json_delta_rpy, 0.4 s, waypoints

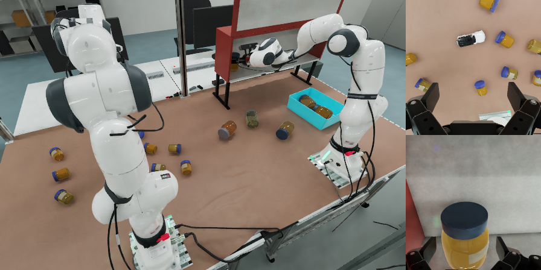R 792 -334 319, 92 -4 -38, -5 -100 -1, 88. L 540 516 419, -5 7 -100, -24 -97 -6, 88. Camera -399 491 950, 66 -31 -69, -42 -91 1

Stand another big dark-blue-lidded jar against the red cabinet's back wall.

{"right": {"position": {"x": -128.0, "y": -152.7, "z": -56.4}, "rotation": {"roll": -5.9, "pitch": 23.3, "yaw": -9.2}}}
